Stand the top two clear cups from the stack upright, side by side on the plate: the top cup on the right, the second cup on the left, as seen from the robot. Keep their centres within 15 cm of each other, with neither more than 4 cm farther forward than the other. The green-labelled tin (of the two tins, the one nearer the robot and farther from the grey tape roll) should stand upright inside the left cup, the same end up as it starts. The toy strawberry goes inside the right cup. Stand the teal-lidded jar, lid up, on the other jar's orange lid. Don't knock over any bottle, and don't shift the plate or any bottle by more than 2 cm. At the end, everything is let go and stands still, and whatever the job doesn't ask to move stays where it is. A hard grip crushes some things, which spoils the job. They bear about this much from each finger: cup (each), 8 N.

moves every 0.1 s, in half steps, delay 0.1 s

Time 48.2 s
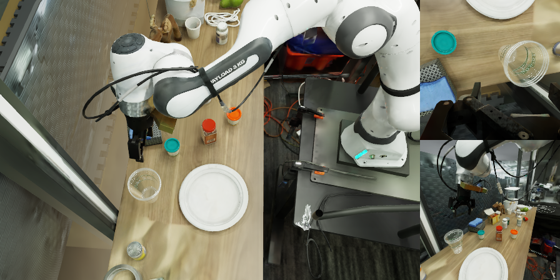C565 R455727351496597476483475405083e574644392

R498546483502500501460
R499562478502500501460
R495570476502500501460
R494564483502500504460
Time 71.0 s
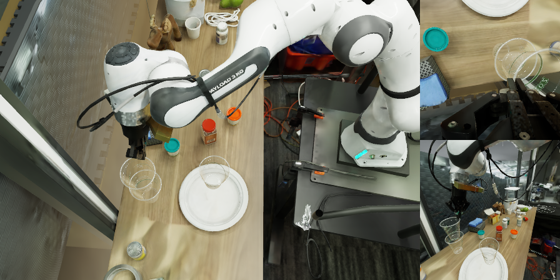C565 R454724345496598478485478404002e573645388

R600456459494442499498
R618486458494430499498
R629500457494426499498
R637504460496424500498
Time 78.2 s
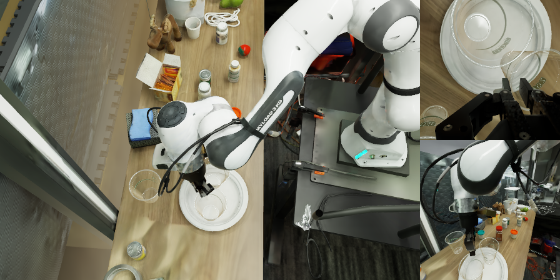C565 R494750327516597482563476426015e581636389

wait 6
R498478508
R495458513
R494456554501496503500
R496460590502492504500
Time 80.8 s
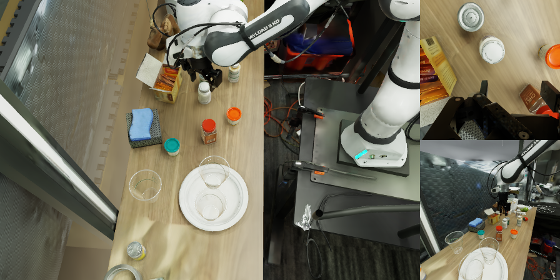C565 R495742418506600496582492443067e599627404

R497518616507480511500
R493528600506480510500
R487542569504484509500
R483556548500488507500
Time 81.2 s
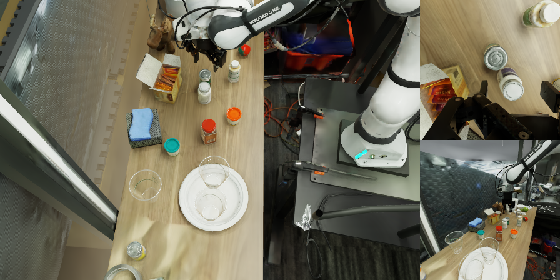C565 R498743436503600500586498448067e601628408

R482556527499492506500
R481550512497492505500
R481536505497494505500
R482526503497494505500
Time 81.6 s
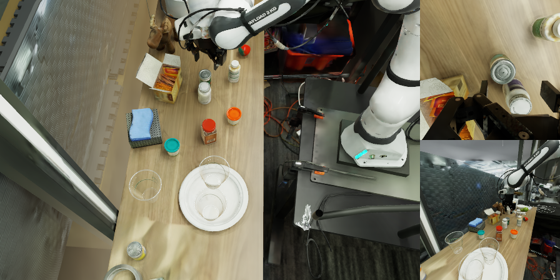C565 R498748440502600501587498450067e599630411

R482518503499494506500
R483516506500494504500
R484516504500494504500
R484516504500494504500
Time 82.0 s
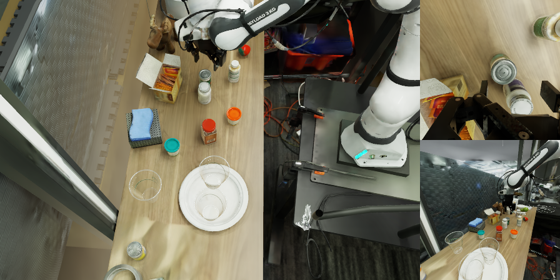C565 R498749440502600501587499450067e599630411

R486516504498494503500
R489512503
R494506503
R496502502
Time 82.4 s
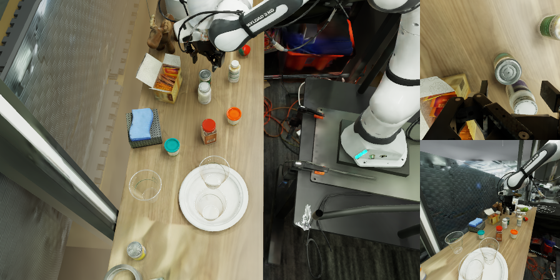C565 R496751440500600500588500452067e598631412

hold
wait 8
R504518500
R508532502
R508544502
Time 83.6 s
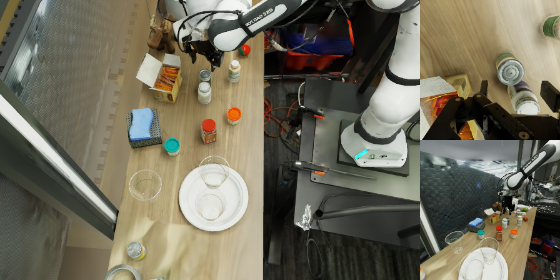C565 R495752441500600500588500453067e597632413

R506544501
R504542500
R504536498
R502532497
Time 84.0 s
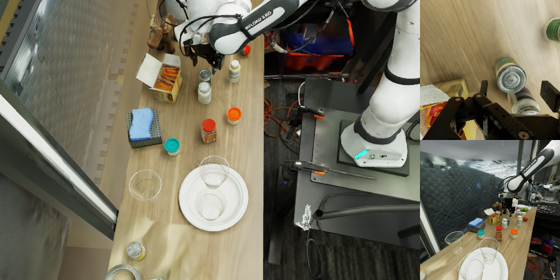C565 R496757442501600500589499454067e596633415

R502530497
R502528497
R502528497
R500528496
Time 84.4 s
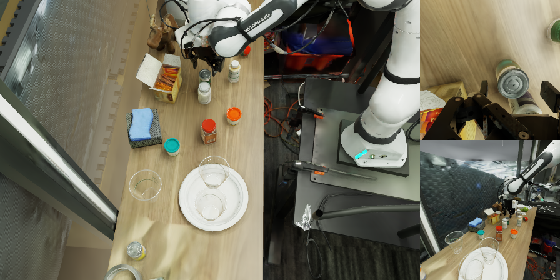C565 R496760442501600499589499454067e595635416

R501522494
R501518494502506501500
R501512494502506501500
R501508494502506501500
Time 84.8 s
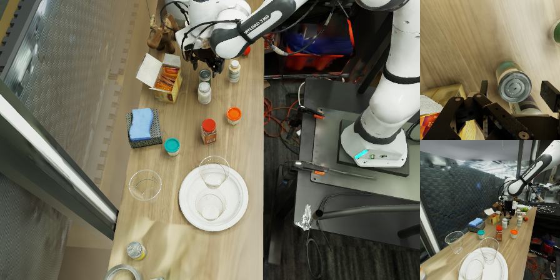C565 R496762442500600499589499454067e594635417

R501508494502506501500
R501508494
R503506495
R503504495
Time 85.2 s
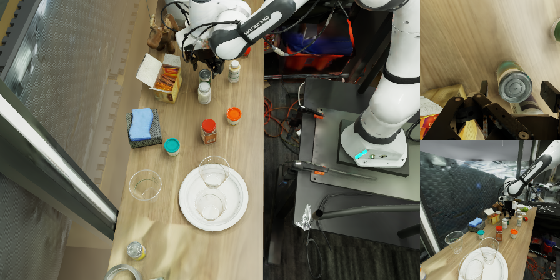C565 R496763442500600499588500453067e594635417

hold
hold
hold
R501496503
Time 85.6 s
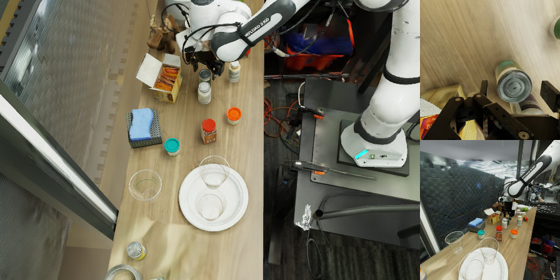C565 R496763441500600500588500452067e594635417

R502496501
hold
hold
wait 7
R503500499501500498460
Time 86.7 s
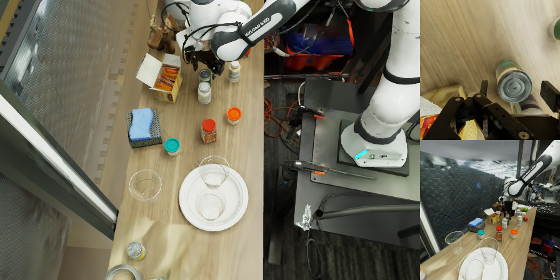C565 R496763441500600500588500452067e594635417

R500500500500500500460
R500500500500500500461
R500500500500500500469
R500500500500500500478
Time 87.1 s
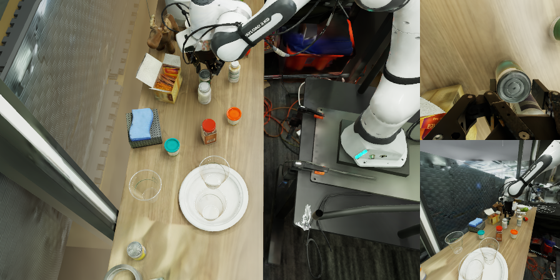C565 R496763441500600500588500452045e594635417

R500502500500500500482
R500502500500500500482
R500502500500500500482
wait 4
R500462500
R500424500
R501388498
R502364497
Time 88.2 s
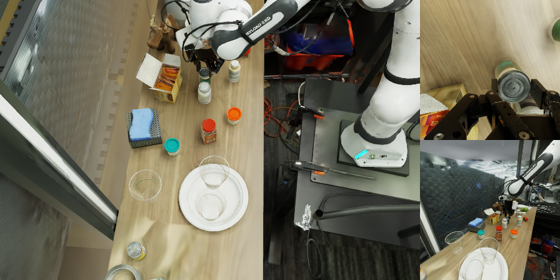C565 R496759442499600501588501452043e596634415

R501356491
R501358487494496499490
R502378453494496499490
R502396422494496499490
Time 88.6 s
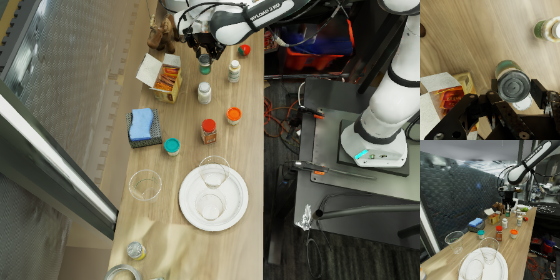C565 R497740441500600503587502451043e602627407

R502430385494496499490
R505458361494496499490
R511480347494500499490
R514488341
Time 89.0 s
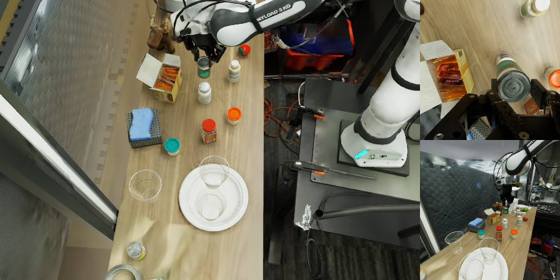C565 R496729425500600502588501453043e606623399

R515490344
R513486348
R512486349
R511484351
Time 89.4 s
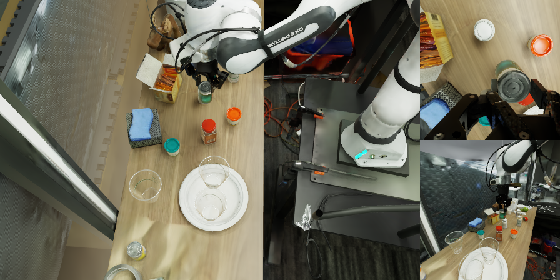C565 R498729402501600501588500453043e609621392

R508484352
R506484351
R505486350
R504486347
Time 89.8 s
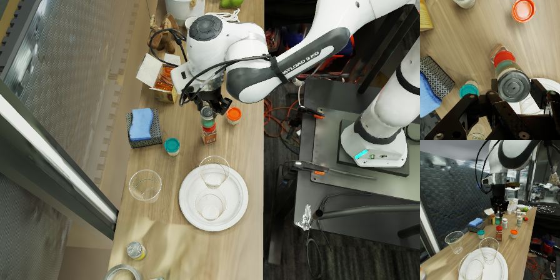C565 R499728379501600502588500453043e611620386

R504486347
R503484349
R498484348
R494482348
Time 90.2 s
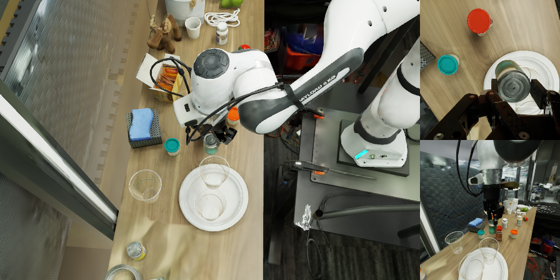C565 R502727356500600502588501452043e611620382

R487482351
R485484355494500499490
R483492370493500496490
R483496383493500496490
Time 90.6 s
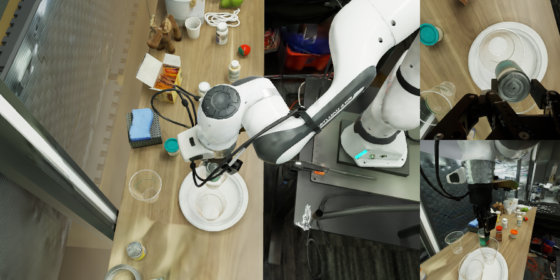C565 R503726335498600503588503453043e608621380

R481506406494502494490
R482514424492502493490
R481516449492502493490
R480514467494502494490
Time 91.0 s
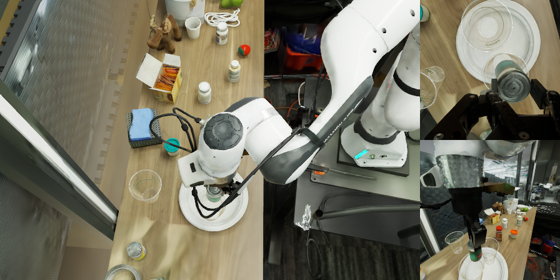C565 R504728322498600503588503453043e602623380

R480506479493500496490
R480498483495500497490
R481492484
R481490484
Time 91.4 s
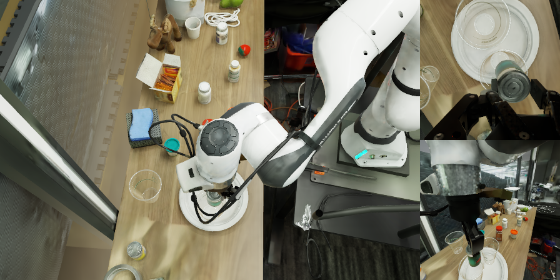C565 R504731321499600502588501453043e599625381

R481488484
R481490484
R484492488
R491496492
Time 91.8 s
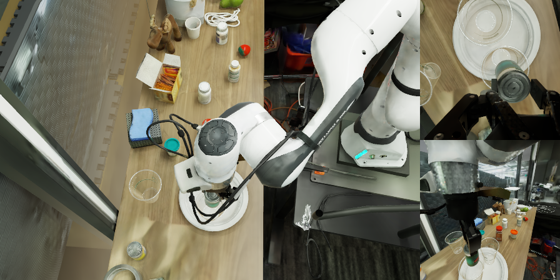C565 R502730320499600501588501453043e598625381

R498498496
hold
hold
R504498500
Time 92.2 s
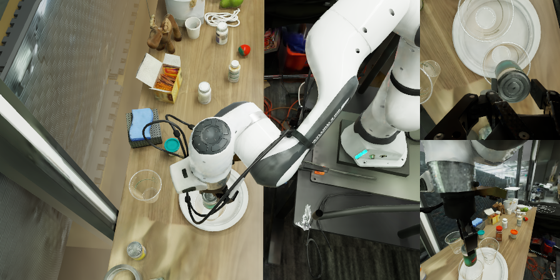C565 R501729319500600500588500452043e596626382

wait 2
R500498504
R500498504
R500498504
R500500504
R500530504
R500560504
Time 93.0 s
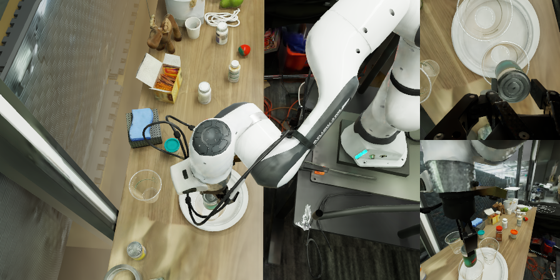C565 R501729319500600500588500453043e596626382

R501566503
R499586497
R497592494
R496586491
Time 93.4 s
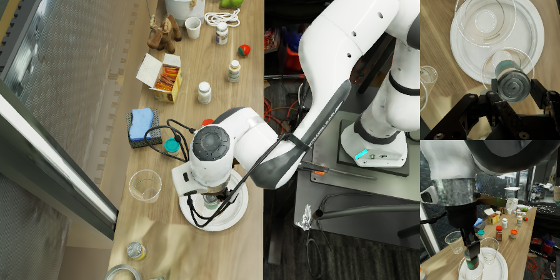C565 R501737320501600502588500452043e593628383

R497580489
R497568489
R499560490
R499552490
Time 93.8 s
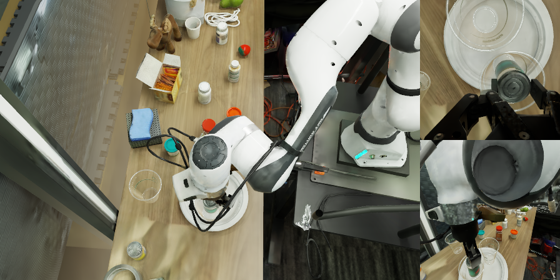C565 R501747320501600501588499452043e588631384

R500540493
R500534493
R500532493
R500532493
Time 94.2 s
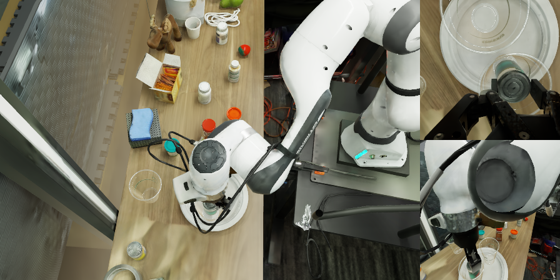C565 R501752320501600501588499452043e585633384

R501534491
R502536492
R501532494
R501524494
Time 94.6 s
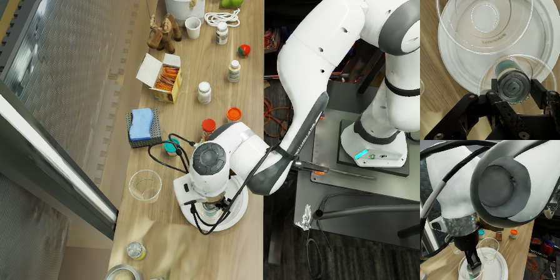C565 R501754320501600501588499452043e584634384

R501518494
R501514494
R501514494
R501514494
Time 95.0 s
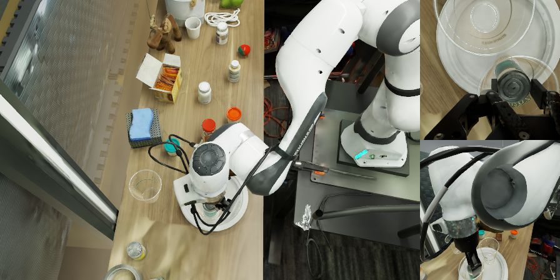C565 R501755320501600501588499452043e583634384

R503512495
R502508497
R501504498
hold
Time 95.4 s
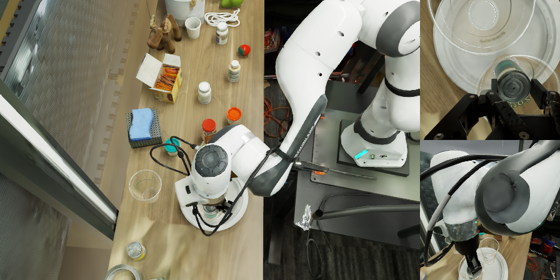C565 R501757319500600500588500452043e583634384

hold
hold
R500498500500500500514
R500498500500500500505
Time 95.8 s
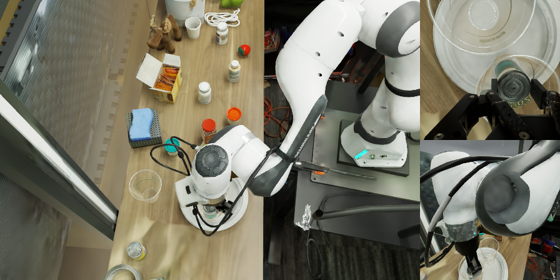C565 R501757319500600500588500452043e583634384

R500498500500500500505
hold
hold
hold
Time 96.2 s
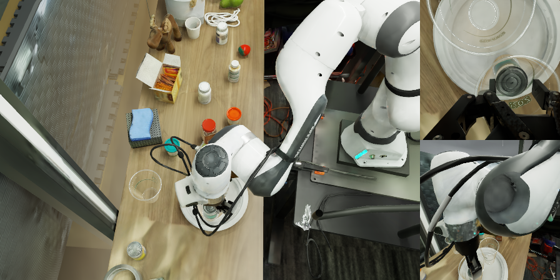C565 R501757319500600500588500452048e584634384

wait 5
R500468500
R500438500
R501410505
R506392510
R516406551500502496500
R527426588500504496500
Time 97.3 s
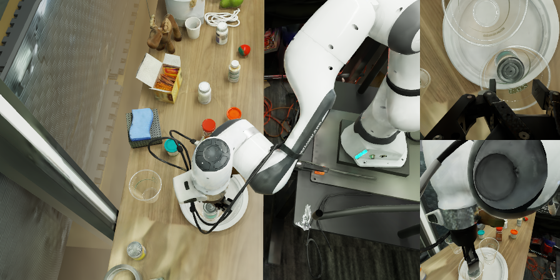C565 R500747319498600500587501451048e588631384

R536458625500506496500
R547482650502506497500
R551496658502506497519
R552500656501506498519
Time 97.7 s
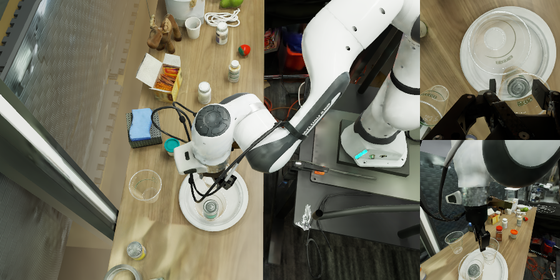C565 R502740335500600499584500446049e599625385

R551500650502506501516
R549500649502508501508
R548500648501508503500
R547498650501508503500
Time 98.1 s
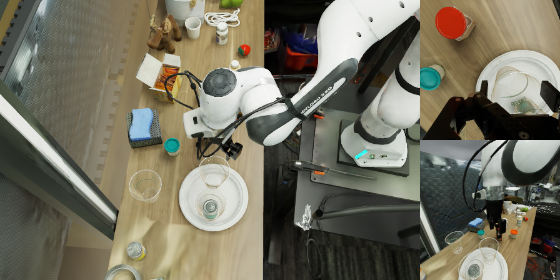C565 R507741358501600499581499441067e609621384

R545498649501506503500
R544498646501506503500
R542498643501506503500
R540500642499508502500
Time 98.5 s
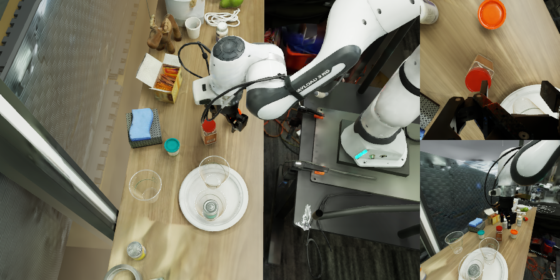C565 R512741381501600500577500437067e616619382

R539500639499508502500
R539502639497506501500
R538502638496506502500
R536504637496506502500
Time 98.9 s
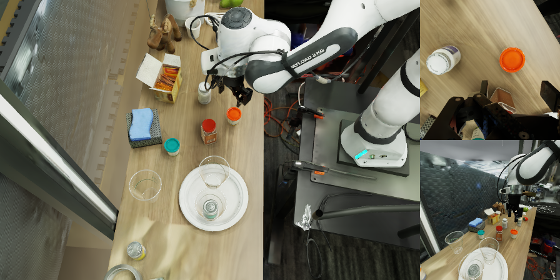C565 R517741404501600501573500432067e619618383

R534504636496506502500
R534504636497506501500
R531506637497506501500
R528508639497506501500
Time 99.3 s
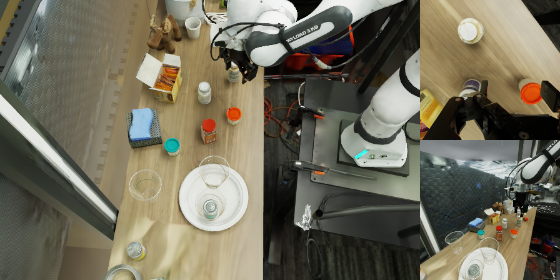C565 R523741426500600501568500427067e619618387

R522510640497504501500
R517514642497504501500
R515514645496504500500
R512516646496504500500
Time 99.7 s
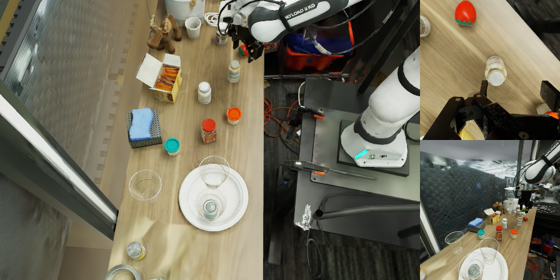C565 R529741447500600502564502423067e619619392

R511520643496504500500
R511524636494504499500
R507538615494502499500
R503552597495502497500
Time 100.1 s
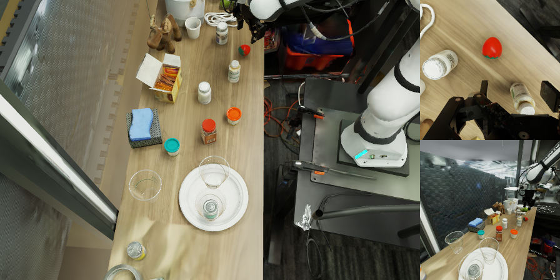C565 R533742468499600502559503419067e616621401

R498562566495498497500
R493566544494496499500
R489556523496494500500
R488544516496494500500
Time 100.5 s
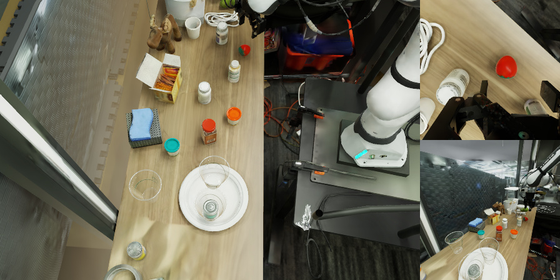C565 R535749478500600501557501418067e613624410

R490528513497494501500
R491518511
R494512510
R495510509
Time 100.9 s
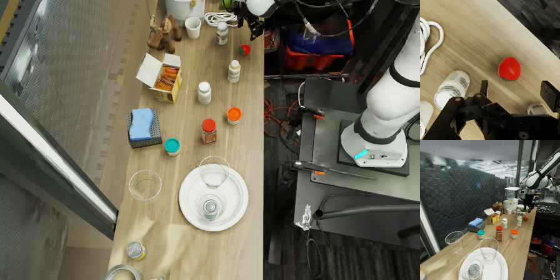C565 R534752478500600501557501418067e611625412

R495510509
R495510509
R495510509
R498510508
R498506503
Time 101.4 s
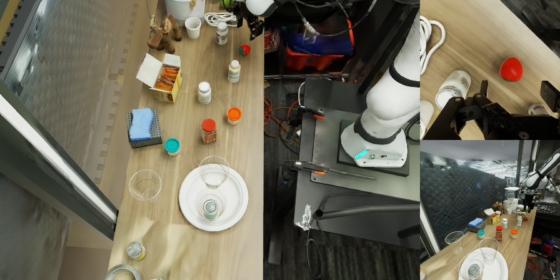C565 R534753479500600500559501419067e611626413

hold
hold
R500496496
R500496496
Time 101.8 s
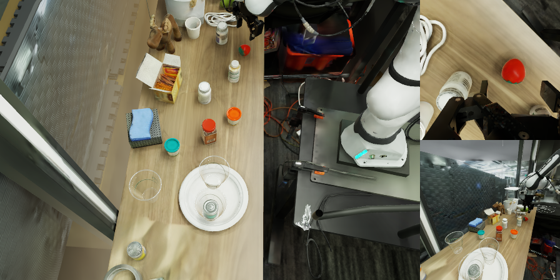C565 R533754480500600500559500419067e610627414

R500498496
R502498497
R502498497
R504498498
R504498498
R504498498
R509522489
R512542479
R513544478
R507554483
R503556490
